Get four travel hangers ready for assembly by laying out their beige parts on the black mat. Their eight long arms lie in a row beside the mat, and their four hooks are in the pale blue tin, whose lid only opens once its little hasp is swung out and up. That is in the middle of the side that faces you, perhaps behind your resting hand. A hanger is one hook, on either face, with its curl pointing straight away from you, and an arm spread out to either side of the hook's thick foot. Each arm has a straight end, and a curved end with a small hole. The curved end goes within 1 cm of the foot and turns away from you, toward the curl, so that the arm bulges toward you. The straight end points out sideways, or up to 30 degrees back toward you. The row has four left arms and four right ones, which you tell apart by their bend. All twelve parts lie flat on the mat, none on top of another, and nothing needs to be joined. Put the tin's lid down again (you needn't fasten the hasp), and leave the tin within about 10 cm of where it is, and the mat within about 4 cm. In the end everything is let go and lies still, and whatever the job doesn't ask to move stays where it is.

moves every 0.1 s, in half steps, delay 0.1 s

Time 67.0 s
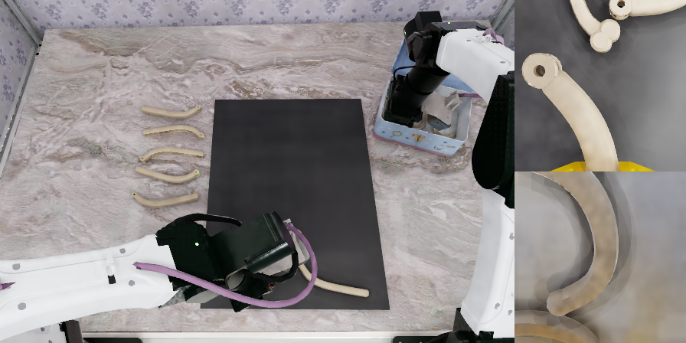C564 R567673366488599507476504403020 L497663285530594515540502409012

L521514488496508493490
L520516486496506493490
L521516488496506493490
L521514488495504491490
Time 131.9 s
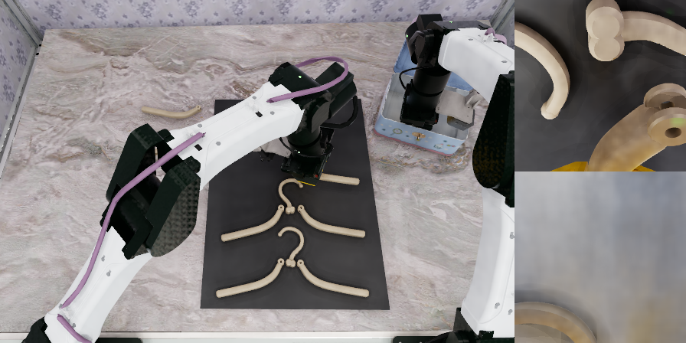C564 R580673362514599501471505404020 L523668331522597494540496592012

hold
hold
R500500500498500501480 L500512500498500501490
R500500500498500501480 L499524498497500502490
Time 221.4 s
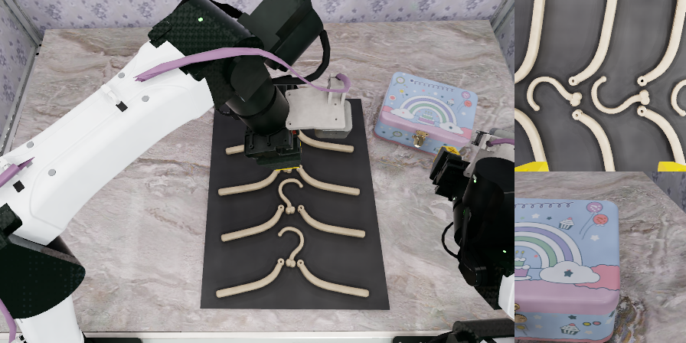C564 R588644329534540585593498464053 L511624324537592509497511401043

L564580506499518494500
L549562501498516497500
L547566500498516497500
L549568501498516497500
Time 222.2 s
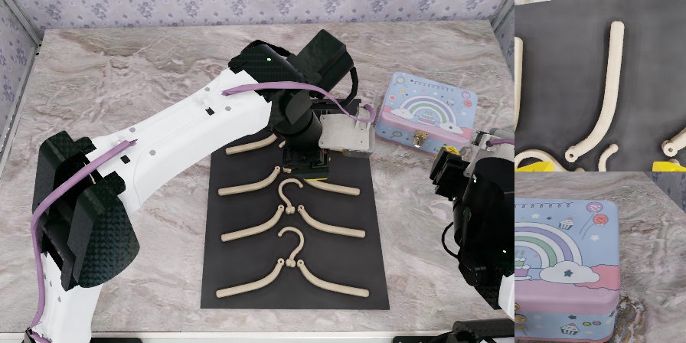C564 R588644329534540585593498464053 L525644328540592503488508401038

L561564505499516494500
L548550499500514496500
L538550493499514498500
L530544491497512499500
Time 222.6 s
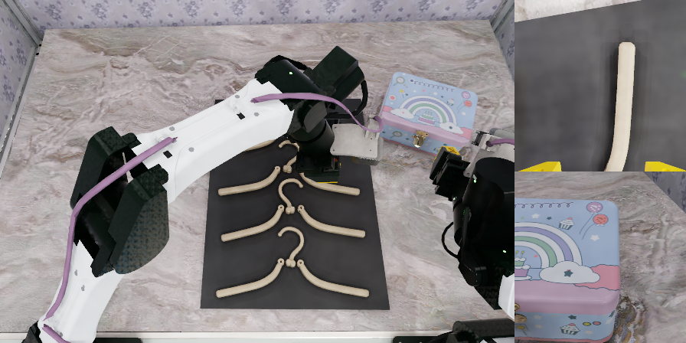C564 R588644329534540585593498464053 L531654330540592500484507401034

L530544491497512499500
L524546490496510500500
L520542486497510502500
L517530485498510501500
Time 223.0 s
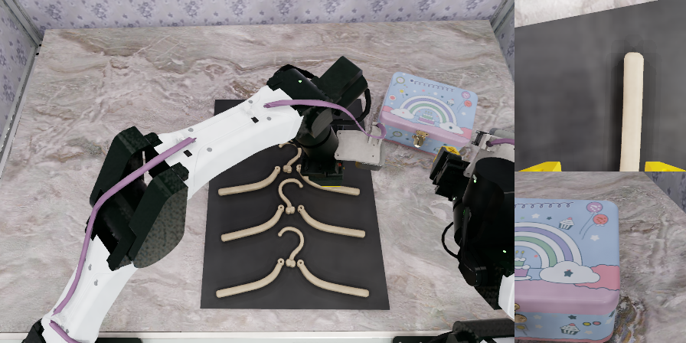C564 R588644329534540585593498464053 L533661331540592497482505402034

L517522485498510501500
L514520485498508501500
L511522484497508502500
L505526481495508503500
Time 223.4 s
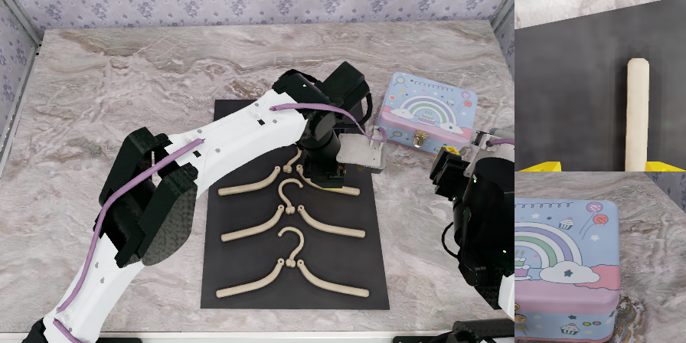C564 R588644329534540585593498464053 L535664331539592497481504402034

L505528481495508503500
L505526481495506503500
L506522483497506502500
L506518483497506502500
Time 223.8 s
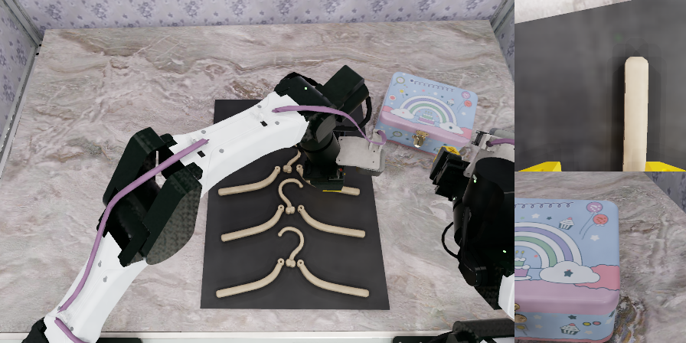C564 R588644329534540585593498464053 L535666331539592496481503402034

L503514482497506502500
L503514482497506502500
L503514482497506502500
L503514482497506502500
L503514482498506504500
L501514486498504504500
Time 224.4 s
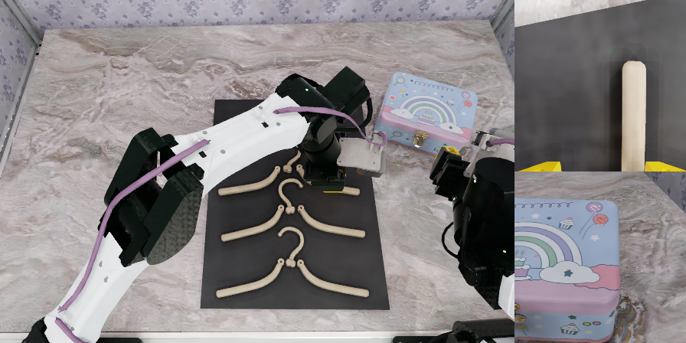C564 R588644329534540585593498464053 L535666330539592495480503402034

L499510491
L495504496
L493502500
L495502499
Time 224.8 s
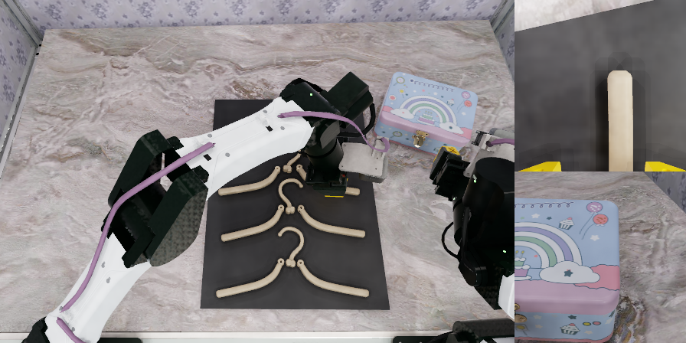C564 R588644329534540585593498464053 L536668329538592494478502402034

L495502499
L495502499
L495502499
L495502499
L496500500
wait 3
L497512499498500501500
L496524498498500504500
L495530496496500505500
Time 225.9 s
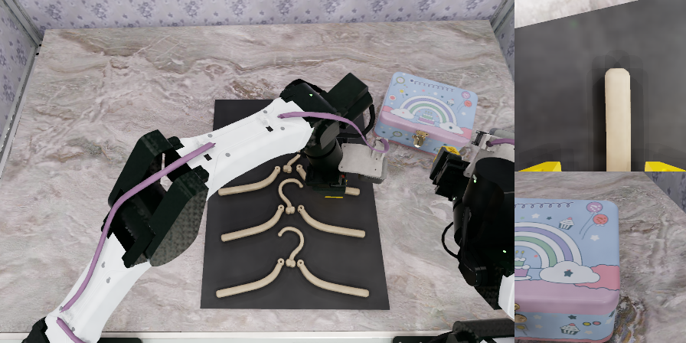C564 R588644329534540585593498464053 L536668329538592493478502402034

L494536494494500506500
L492536495494500506500
L495532496494500506500
L495528496496500505500
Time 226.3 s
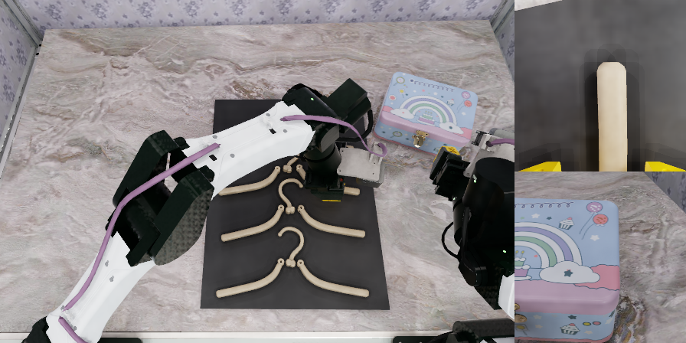C564 R588644329534540585593498464053 L535672328536593492478500402034

L497526495
L499510498498500501466
L500504500500500500466
L500496500500500500487
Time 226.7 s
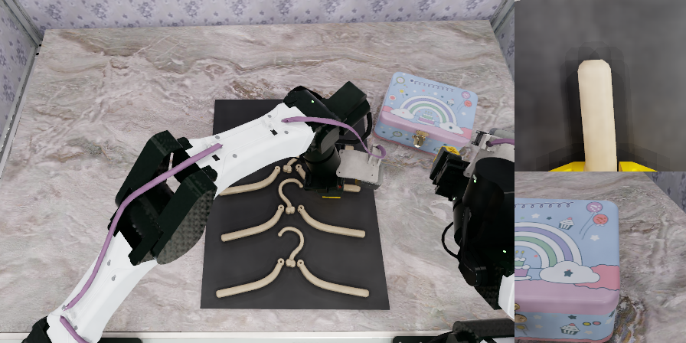C564 R588644329534540585593498464053 L535674328535593491478499402012

L503488501502500499489
L502476503502500496489
L503466505506500494489
L504440507508502490490
L506414506512502486490
L502422503511504487490
L501430502509504488490
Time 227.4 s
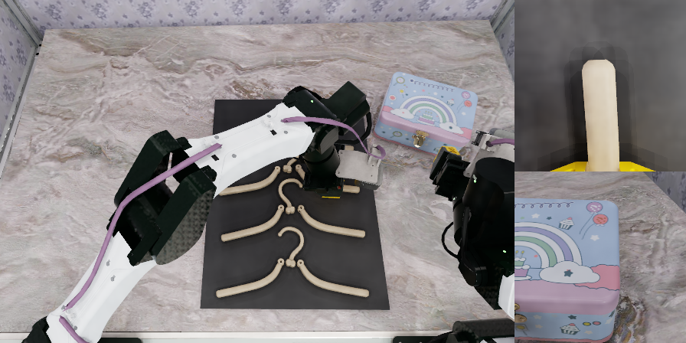C564 R588644329534540585593498464053 L534673328535593491478499403012

L503442505510504489490
L502460503507504491490
L504466502505502492490
L506468506505502492490
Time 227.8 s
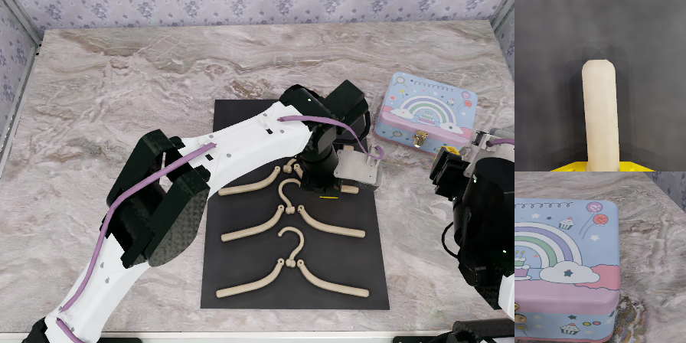C564 R588644329534540585593498464053 L533671327535593491476499403011

L508472505505502492490
L506474506503500493490
L506474506503500493490
L506474506503500493490
L506474506503500493490
L506474506503500493490
L506474506503500493490
L506474506504500495490
L506476506504500495490
L506476506504500495490
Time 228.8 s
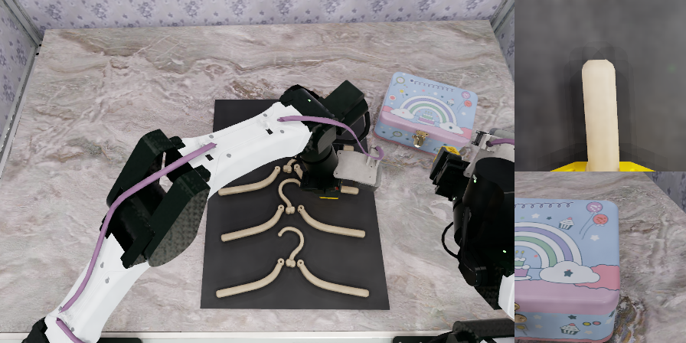C564 R588644329534540585593498464053 L534671326535593490476499403011

L506476506504500495490
L506478506504500495490
L504482507
L503490505
L502496503
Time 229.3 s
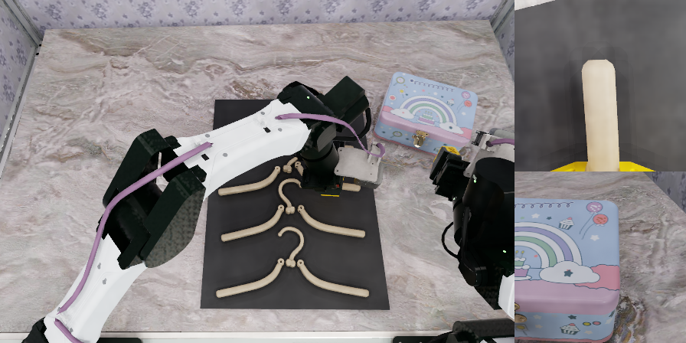C564 R588644329534540585593498464053 L534669327537593492476501403011

hold
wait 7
L504494502
L505486504502500496490
L507470503504500495490
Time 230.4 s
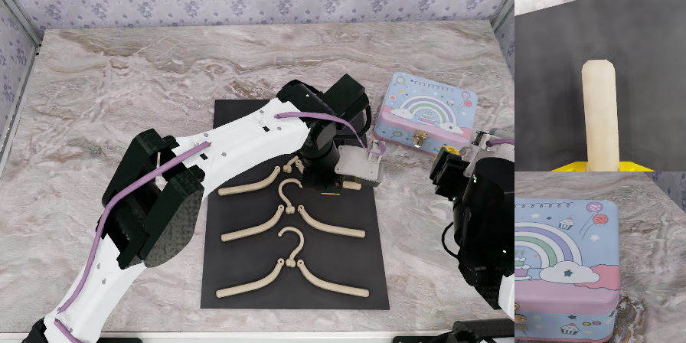C564 R588644329534540585593498464053 L534667328538592492476502403011

L507460503506500494490
L507456503506500494490
L507456503506500494490
L502480499
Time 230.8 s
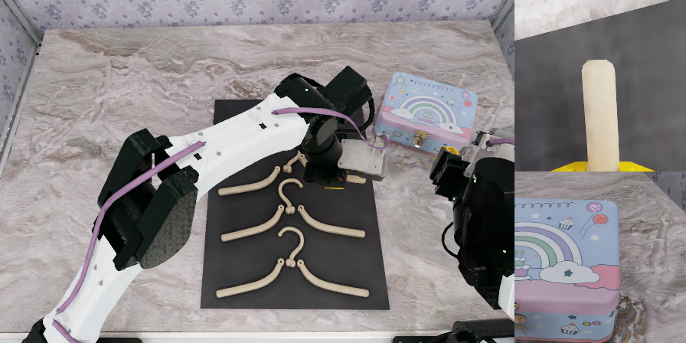C564 R588644329534540585593498464053 L536661329542591496476507403011

L496506493499500503490
L493526492494500506490
L492536491493500509490
L492542491493500509490
L491546489492500510490
L491552489492500510490
L488558488491500512490
L488562488489500513490
L488566488489500513490
L488566488489500513490
L488566488489500513490
L488566488489500513490
L488566488489500513490
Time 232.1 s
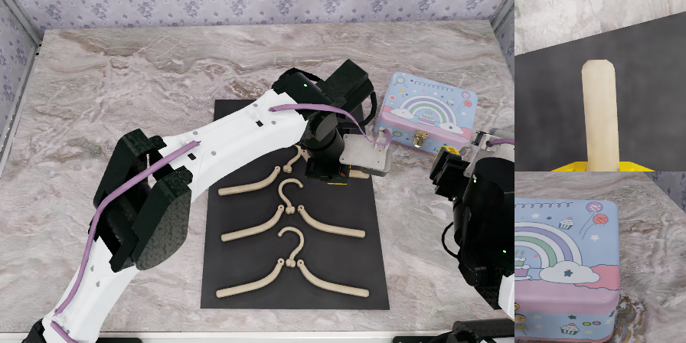C564 R588644329534540585593498464053 L536661329542591496476507403011

L488558488491500512490
L492538491493500509490
L493514492
L495502496
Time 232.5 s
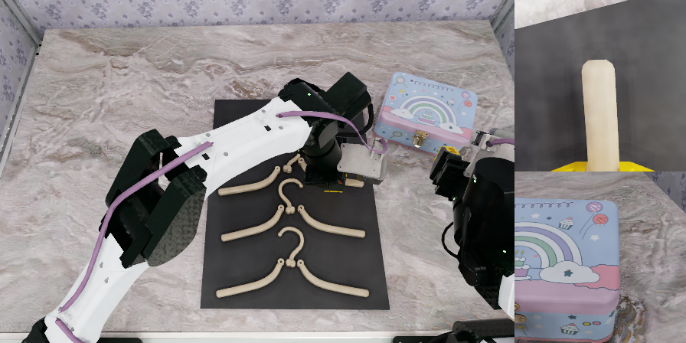C564 R588644329534540585593498464053 L536668329538592493476503403011

L495502496
L496502498
L496502498
L496502498
L496502498
L496502498
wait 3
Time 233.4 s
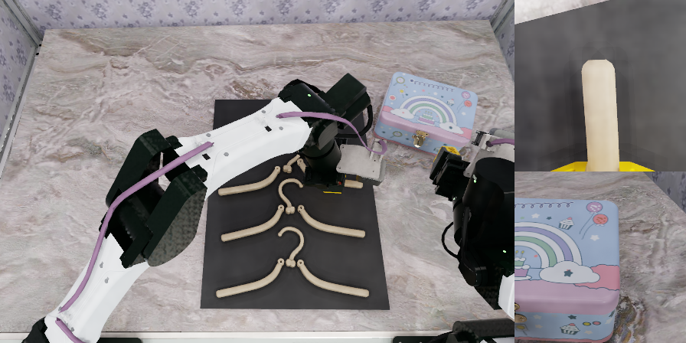C564 R588644329534540585593498464053 L535668328538592492476502403011

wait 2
L499510498498500501490
L496522498498500504490
L496528498496500505490
L496532498496500505490
L495536496494500506490
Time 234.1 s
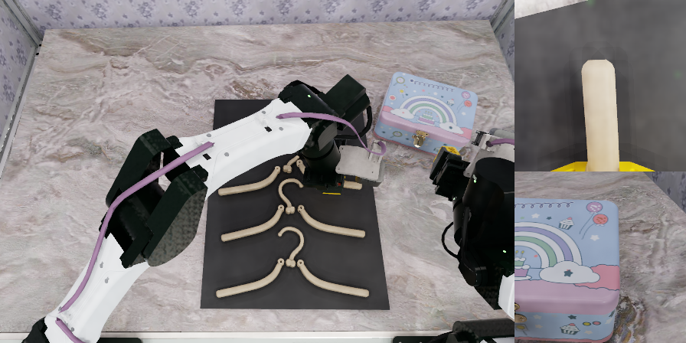C564 R588644329534540585593498464053 L535669328537592492476501403011

L495538496494500506490
L499516498499500503521
L503492501502500499521
L505476504504500495517
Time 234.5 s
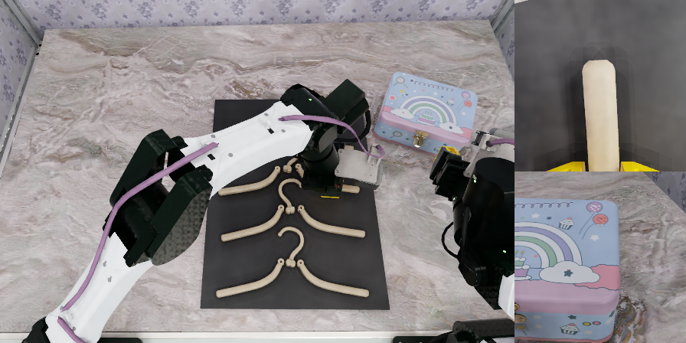C564 R588644329534540585593498464053 L534672328536593491476500403023

L506464506506500494500
L504432507510498489500
L502402508512498486500
L483368503515494486500
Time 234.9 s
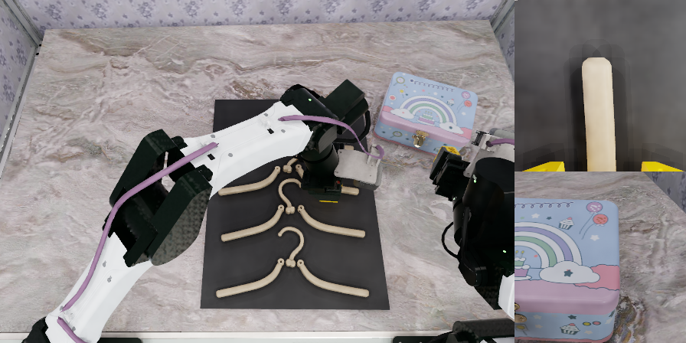C564 R588644329534540585593498464053 L534671327536593491476500403031

L468344501518490487500
L445340491514484492500
L433350489512480497500
L423364488510478501507
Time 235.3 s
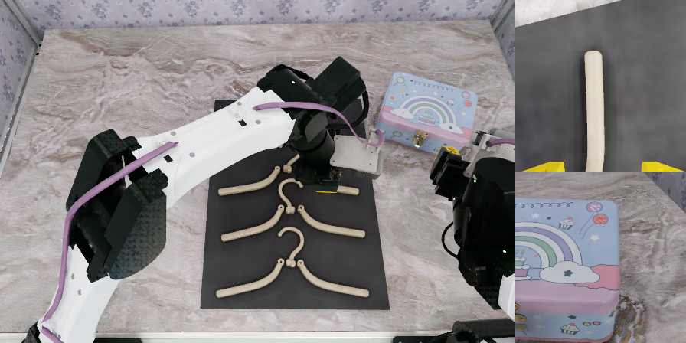C564 R588644329534540585593498464053 L530652325541591497478507403031

L419374486507478503507
L415376483506476506508
L414374482506476506500
L415372479506476506506
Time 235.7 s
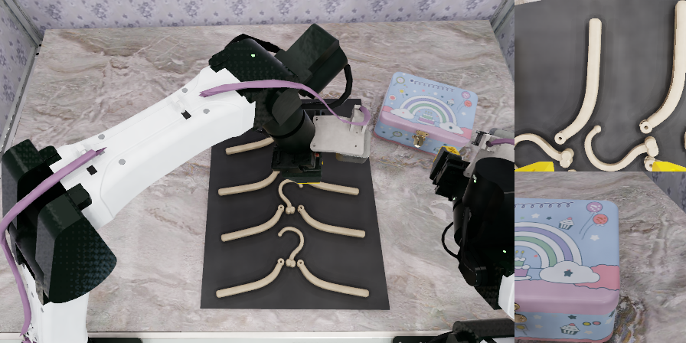C564 R588644329534540585593498464053 L519635323539592503486509401041

L419366481507478503500
L433382486507480500500
L442402488507484500500
L460436491505488501500
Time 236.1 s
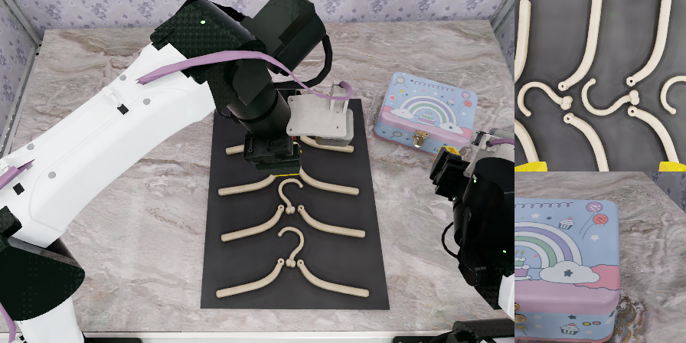C564 R588644329534540585593498464053 L509619320537593507493510401045

L474458495504490500500
L484466500505492497500
L488466503509492495500
L489464504509494495500
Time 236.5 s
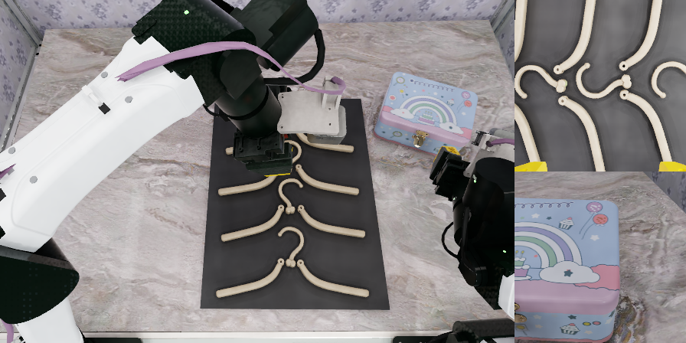C564 R588644329534540585593498464053 L506617319534594507495509401045

L490464506509494495500
L491468505509494495500
L496474505507496496500
L499484503504498495500
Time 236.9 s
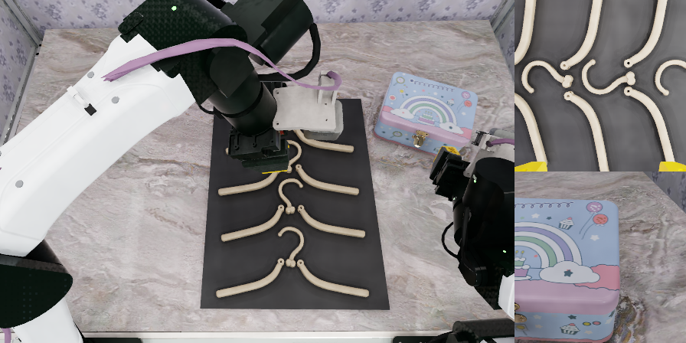C564 R588644329534540585593498464053 L505614319535593510497511401045

L502492503
hold
hold
L503502501
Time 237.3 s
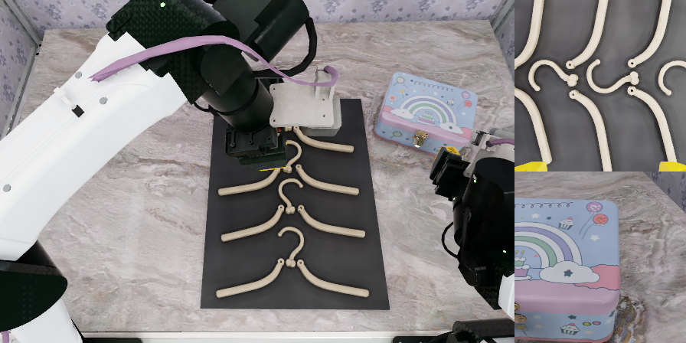C564 R588644329534540585593498464053 L504613319536593511498513401045

hold
hold
L503502501
L503502501
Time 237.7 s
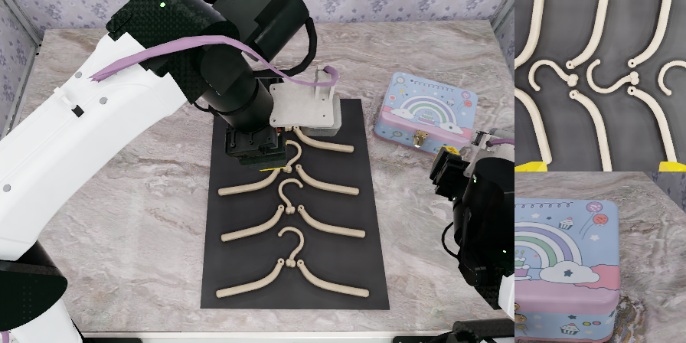C564 R588644329534540585593498464053 L504613319536593511498513401045

hold
hold
L504502500
hold
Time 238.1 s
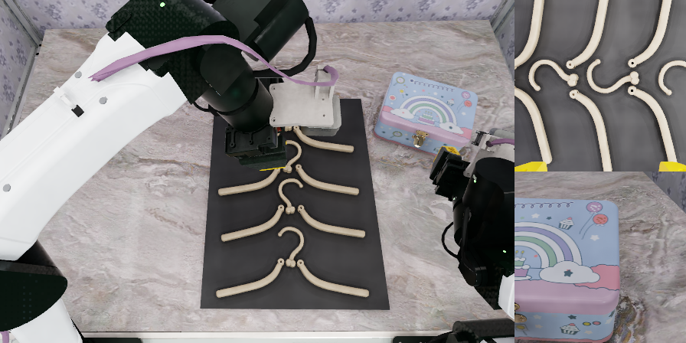C564 R588644329534540585593498464053 L504613319536593511498513401045

hold
hold
hold
hold
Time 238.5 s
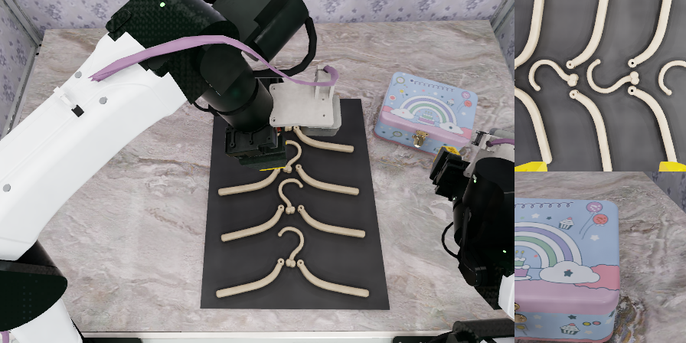C564 R588644329534540585593498464053 L504613319536593511498513401045

done
